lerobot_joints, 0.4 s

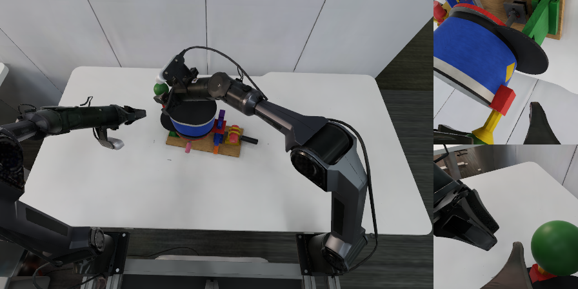R joints 41 124 -102 49 23 -61, 418 149 250, 37 77 -51, 90 -43 1, 62. L joints 16 101 -50 -77 50 -93, 383 242 180, 49 -64 -59, 39 77 -51, 37. Camera -12 3 765, 44 -2 -90, 0 -100 2
{"right_j1.pos": 41.4, "right_j2.pos": 123.5, "right_j3.pos": -101.5, "right_j4.pos": 48.6, "right_j5.pos": 23.3, "right_j6.pos": -61.3, "right_grip.pos": 62, "left_j1.pos": 16.1, "left_j2.pos": 101.1, "left_j3.pos": -49.9, "left_j4.pos": -77.3, "left_j5.pos": 50.2, "left_j6.pos": -92.5, "left_grip.pos": 38}

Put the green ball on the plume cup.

{"right_j1.pos": 40.4, "right_j2.pos": 118.2, "right_j3.pos": -95.8, "right_j4.pos": 50.3, "right_j5.pos": 23.8, "right_j6.pos": -63.4, "right_grip.pos": 63, "left_j1.pos": 16.1, "left_j2.pos": 101.1, "left_j3.pos": -49.9, "left_j4.pos": -77.3, "left_j5.pos": 50.2, "left_j6.pos": -92.5, "left_grip.pos": 37}
